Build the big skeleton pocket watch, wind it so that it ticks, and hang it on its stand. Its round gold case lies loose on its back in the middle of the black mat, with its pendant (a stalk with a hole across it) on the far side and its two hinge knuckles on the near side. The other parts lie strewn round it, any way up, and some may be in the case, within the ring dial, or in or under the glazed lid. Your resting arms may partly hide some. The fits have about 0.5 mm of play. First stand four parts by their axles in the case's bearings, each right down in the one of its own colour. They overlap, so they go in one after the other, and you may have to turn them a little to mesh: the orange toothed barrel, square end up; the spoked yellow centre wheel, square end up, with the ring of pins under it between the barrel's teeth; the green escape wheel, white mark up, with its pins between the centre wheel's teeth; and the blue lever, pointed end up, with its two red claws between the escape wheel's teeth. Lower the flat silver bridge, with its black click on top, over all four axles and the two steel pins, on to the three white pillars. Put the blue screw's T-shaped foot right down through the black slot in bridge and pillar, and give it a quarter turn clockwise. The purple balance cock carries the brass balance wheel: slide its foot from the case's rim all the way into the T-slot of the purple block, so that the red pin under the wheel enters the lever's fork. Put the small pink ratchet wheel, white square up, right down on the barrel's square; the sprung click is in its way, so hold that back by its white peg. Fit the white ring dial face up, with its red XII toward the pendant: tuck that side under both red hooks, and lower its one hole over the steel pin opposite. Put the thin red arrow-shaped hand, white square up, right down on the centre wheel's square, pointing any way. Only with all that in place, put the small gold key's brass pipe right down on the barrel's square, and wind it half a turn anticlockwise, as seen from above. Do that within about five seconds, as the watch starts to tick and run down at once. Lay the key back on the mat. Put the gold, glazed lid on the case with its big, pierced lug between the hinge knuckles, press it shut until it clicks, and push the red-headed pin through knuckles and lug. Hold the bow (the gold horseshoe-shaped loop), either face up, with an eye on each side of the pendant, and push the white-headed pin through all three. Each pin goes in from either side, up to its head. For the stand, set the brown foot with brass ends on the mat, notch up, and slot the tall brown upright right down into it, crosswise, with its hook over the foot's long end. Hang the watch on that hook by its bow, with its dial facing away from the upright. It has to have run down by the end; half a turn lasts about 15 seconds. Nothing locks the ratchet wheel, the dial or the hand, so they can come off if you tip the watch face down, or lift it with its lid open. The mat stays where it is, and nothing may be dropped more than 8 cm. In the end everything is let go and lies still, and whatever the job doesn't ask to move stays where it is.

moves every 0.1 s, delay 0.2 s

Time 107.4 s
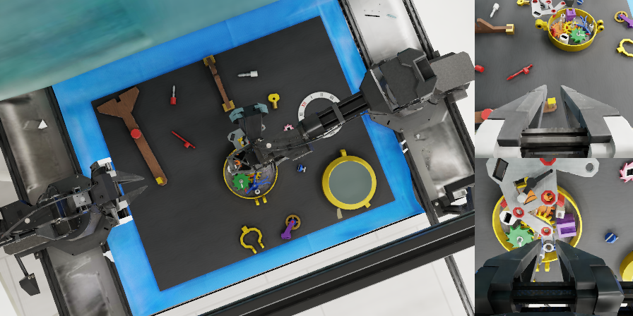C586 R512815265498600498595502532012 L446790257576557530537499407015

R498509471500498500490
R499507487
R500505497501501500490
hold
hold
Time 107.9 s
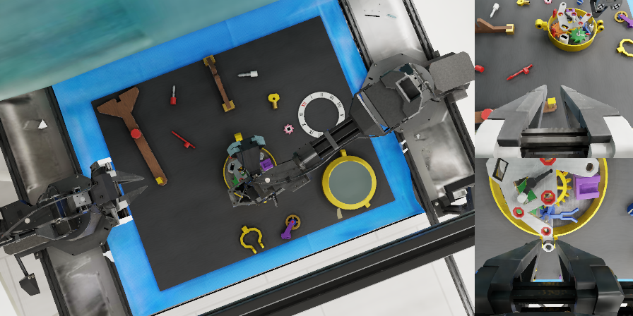C586 R514818253499600499594501535012 L446790257576557530537499407015

hold
hold
hold
hold
hold
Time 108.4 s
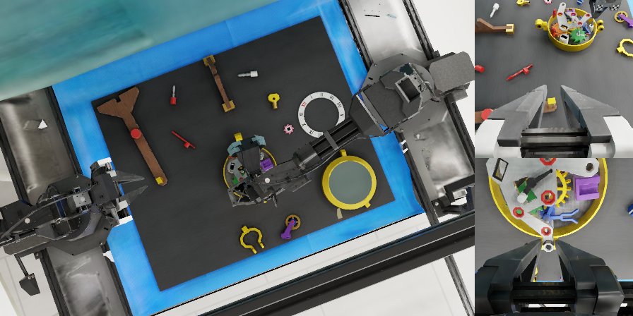C586 R513819253499600500594501534012 L446790257576557530537499407015

hold
R502503499
R505507498501499501490
R503504498
R500500498500499501490
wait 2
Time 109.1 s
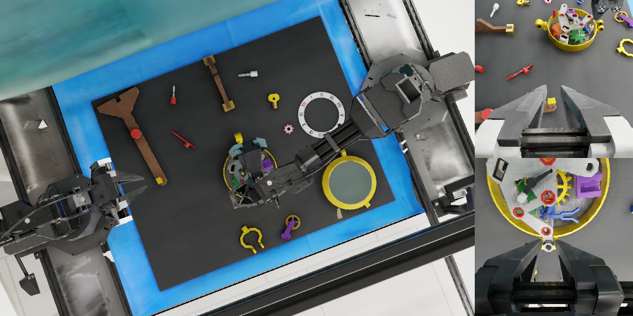C586 R514820252498600500594502535012 L446790257576557530537499407015

hold
R498499501
hold
R500500501
R500501501
R500503501501500499490
R501503501
R501504501
R500502501
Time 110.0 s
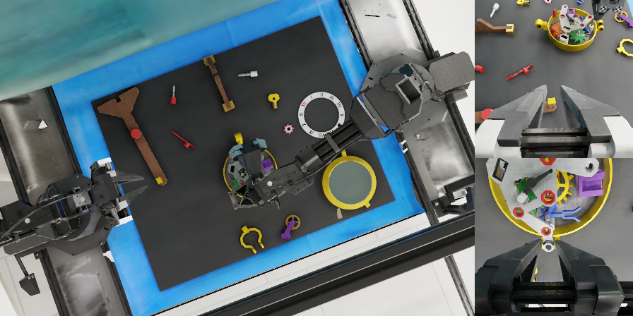C586 R514820252497600500593503535012 L446790257576557530537499407015

hold
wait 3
R501504503
R501506505499500501490
R500503503
R498499502499500502490
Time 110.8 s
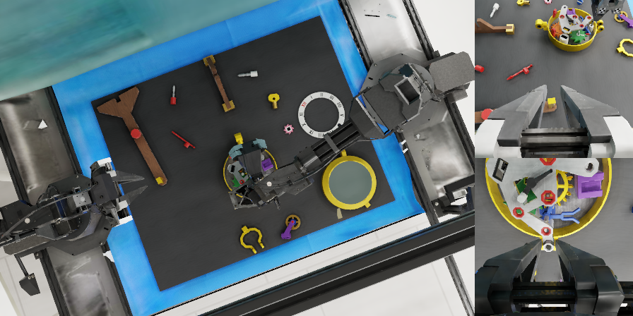C586 R514822252498600500593502535012 L446790257576557530537499407015

R498496501
R498497501
R500497502
R500497502
R500497502
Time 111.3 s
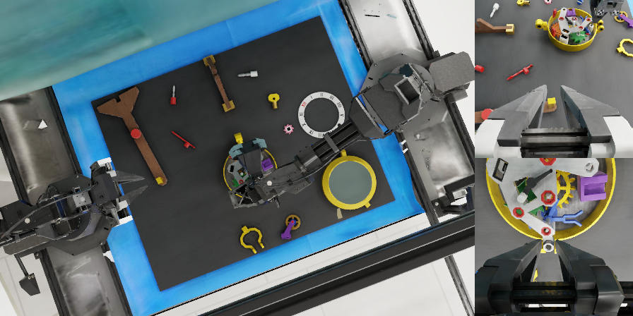C586 R513822252496600499593504535012 L446790257576557530537499407015

R500497502
R500497502
R500496501
R500497501
R499496500
R499497500
R500497500
hold
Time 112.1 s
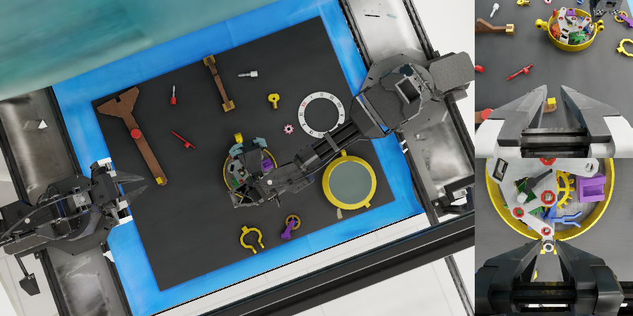C586 R513822252496600499593504535012 L446790257576557530537499407015

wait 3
R500502500
R500503500
R500505500501500499490
R501506500
R501507500
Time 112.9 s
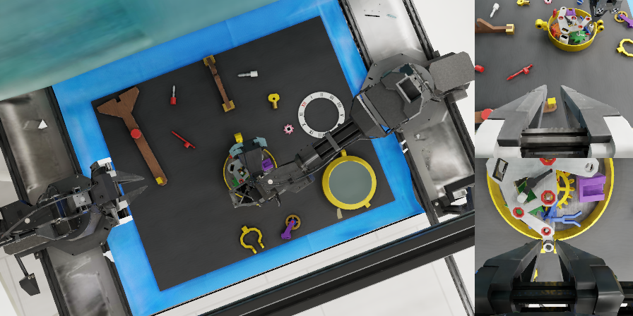C586 R513822252496600499593504535012 L446790257576557530537499407015

R501508500501500498490
R501509500
R501511500
R500513500
R501515500
R501517500501501497490
R501517500502501497490
R501517500502500497490
R500516499
R500513499
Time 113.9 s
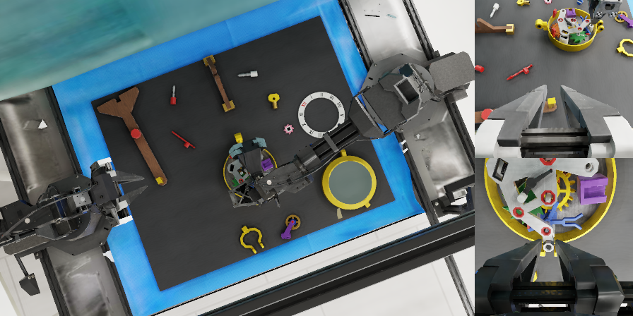C586 R513824252497600500593503536012 L446790257576557530537499407015

R499511499
R499510499
R499510499
R499509499
R499509499
R499506499
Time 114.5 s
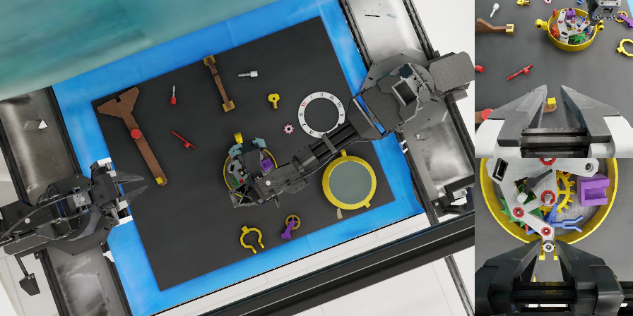C586 R514826253498600500593502536012 L446790257576557530537499407015

R499503499
hold
hold
hold
hold
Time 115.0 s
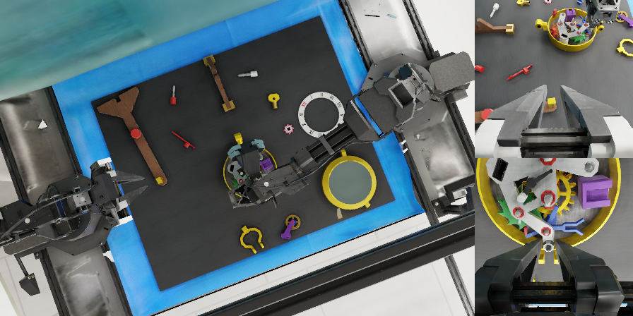C586 R513827252498600501593501536012 L446790257576557530537499407015

R501501500500500500514
R501501500500500500514
R500500500499500500511
hold
hold
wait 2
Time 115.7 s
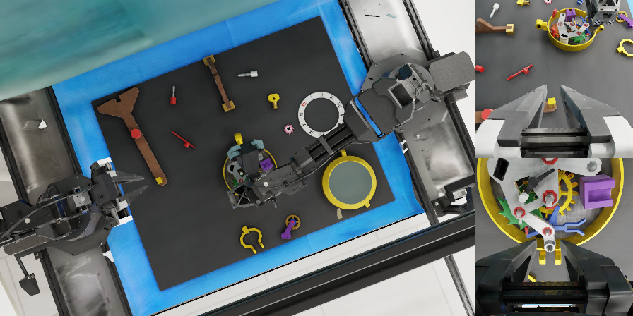C586 R513828252498600500593502536025 L446790257576557530537499407015

R502490501500501501500
R502480500499500502500
R506474502500490502510
R509471503500480502510
R513477503501467502505
R514481503501460503500
R516485501502456503500
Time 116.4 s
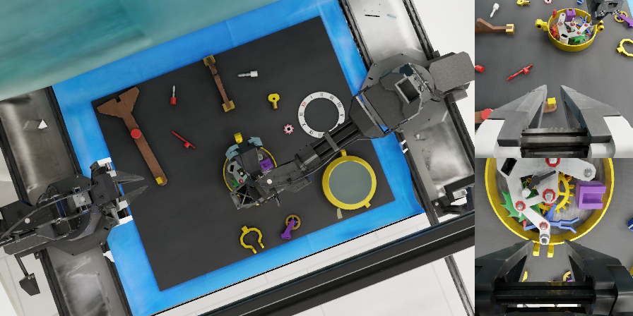C586 R515822254498600501583502555034 L446790257576557530537499407015

R515487500502455503500
R515488501502455503500
R515490501502455502500
R514490501502456502500
R514491502502456502500
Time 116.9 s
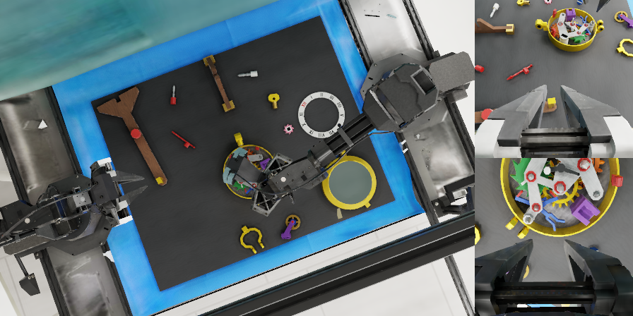C586 R522819257495600502526499597034 L446790257576557530537499407015

R515492502502455503500
R515493502502455502500
R514494502502456502500
R515494502503456502500
R515496502503456502500
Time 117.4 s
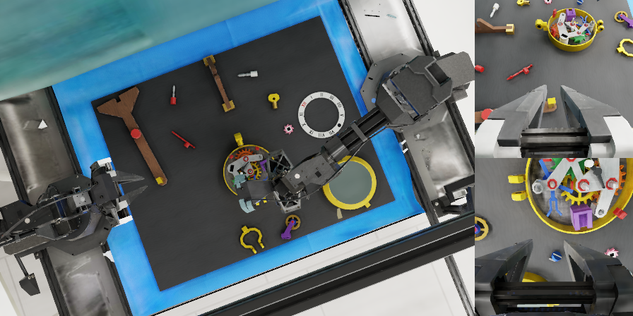C586 R527818260492600503455494589034 L446790257576557530537499407015

R515496501503455502500
R515498503503456502500
R515498503504456501500
R515498503504456501500
R515500503504456501500
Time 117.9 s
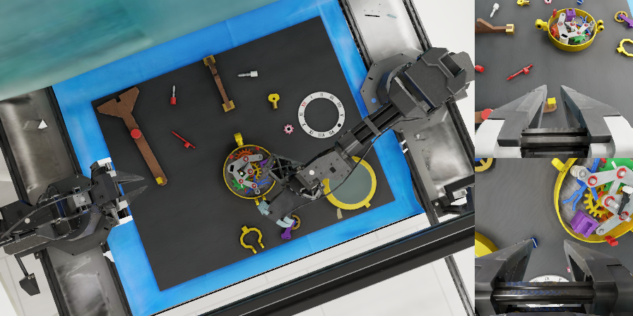C586 R533818263488599503408488537034 L446790257576557530537499407015

R515500503504456501500
R515501504504456501500
R515502504505456500500
R515503505505456500500
R516505505506456500500
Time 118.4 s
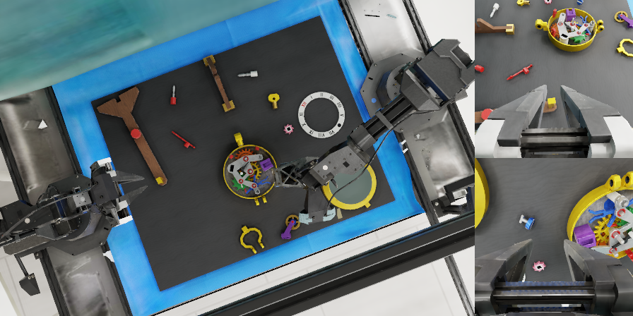C586 R538819265485599502407487466034 L446790257576557530537499407015

R516505505505456501500
R516508505506457500500
R515509505506458500500
R512511504505467500500
R510512503503476500500
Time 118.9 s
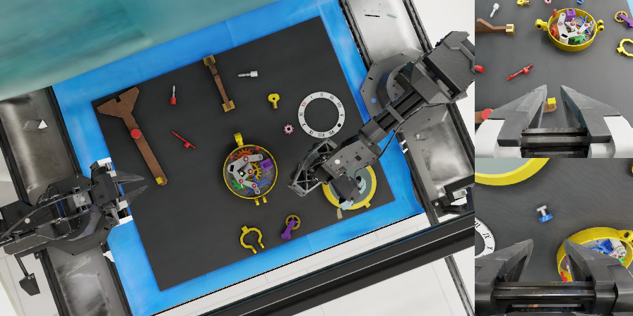C586 R543822268483599502452493413034 L446790257576557530537499407015

R505507500501487500500
R501500496499495501500
R500499496
R501499497
R502500498
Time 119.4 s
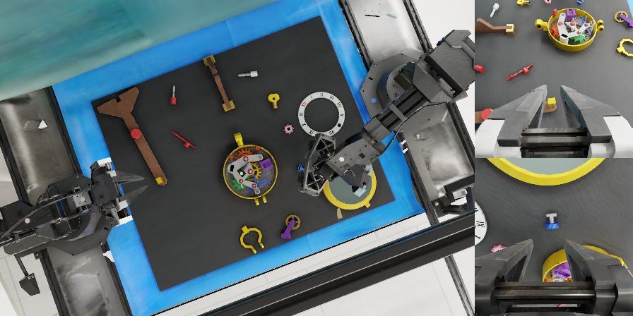C586 R544824269482598501471495405034 L446790257576557530537499407015

R502500498
R502500498
R502500498
R502500498
R502500498
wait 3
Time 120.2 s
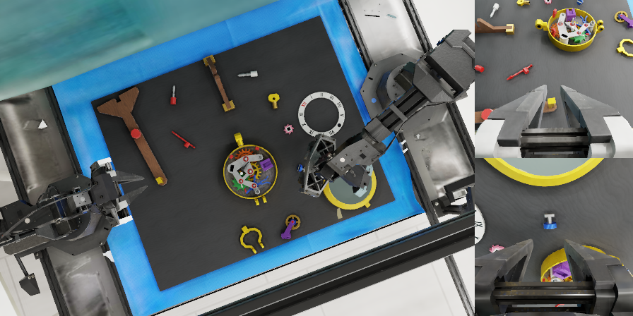C586 R544824268481598500471495404034 L446790257576557530537499407015

hold
R500511501502499499500
R500523503503499499500
R499530503503499498500
R498532504
R498528504
R498523505
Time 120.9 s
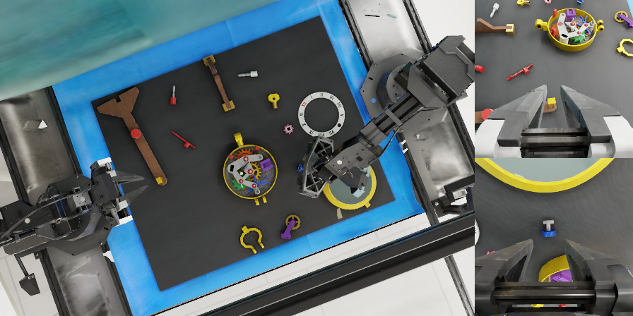C586 R544830267482598501473496404034 L446790257576557530537499407015

R497514504501501500500
R497508503
R498505503
R499506504
R499505504
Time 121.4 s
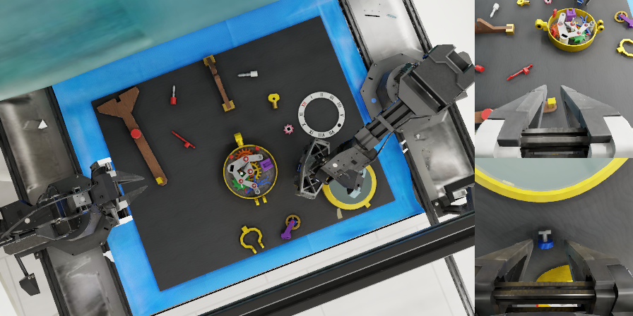C586 R543834267481598500474495404034 L446790257576557530537499407015

R499505504
R499505504
R499505504
R499504503
R499502502
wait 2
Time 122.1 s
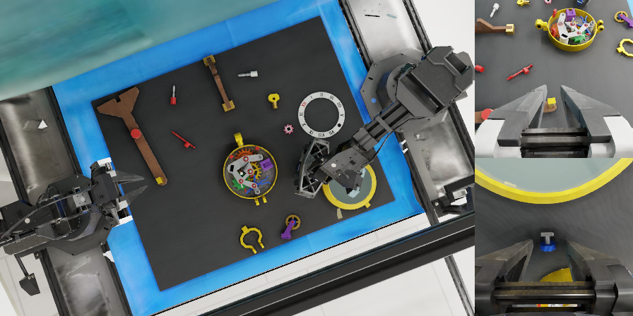C586 R543836268482598502473497404034 L446790257576557530537499407015

hold
hold
R500500500500500500466
R499499499500500500466
R500500500500500500480
R499500499499500500483
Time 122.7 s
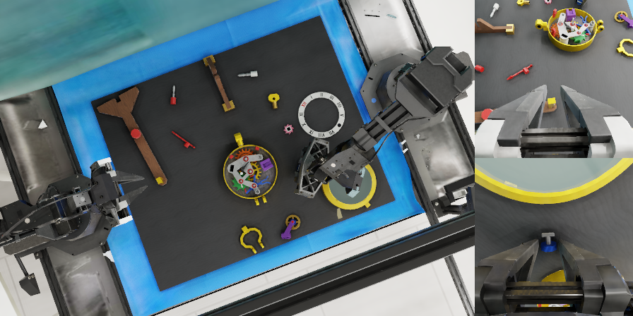C586 R543836268482598502473497404019 L446790257576557530537499407015

R499500499499500500483
R500500500500500500483
R499494500500499501490
R500488500499499501490
R499484499
R499482498498499503490
R499487498498500502490
R499491498
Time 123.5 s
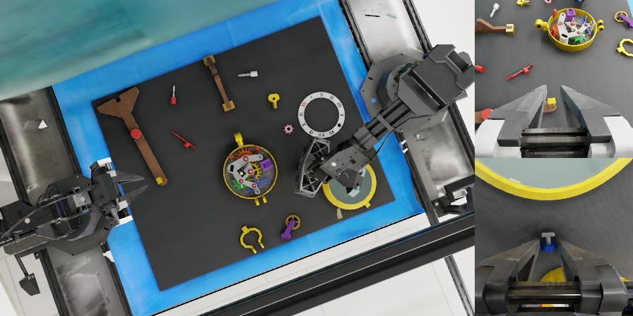C586 R543833268482598502473497404018 L446790257576557530537499407015

R500494498
R499494499
R499494498
R499495498
R500497499
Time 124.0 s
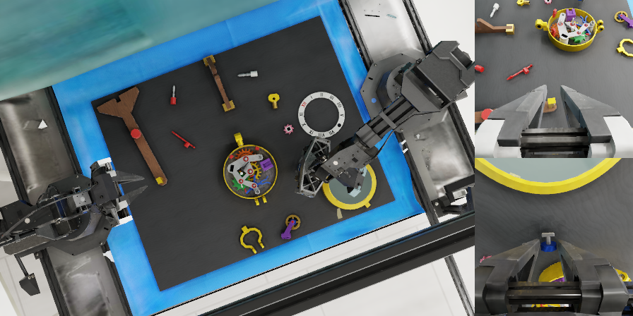C586 R542831268481598501472495404018 L446790257576557530537499407015

hold
hold
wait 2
R493488494498504501490
R485475488497509502490
R473468480494525503490
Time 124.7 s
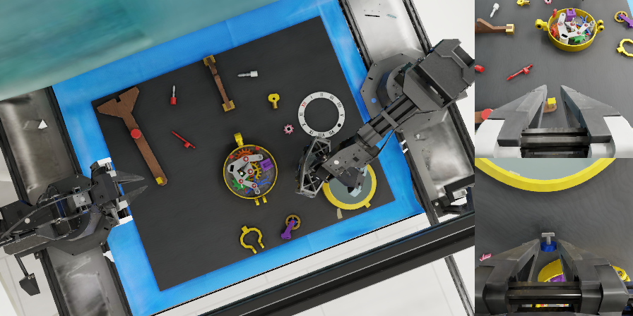C586 R542830268480598500472494404018 L446790257576557530537499407015

R465467476491538502490
R462474474489543501490
R462483475489545500490
R463490476489545499490
R463493475489545499490
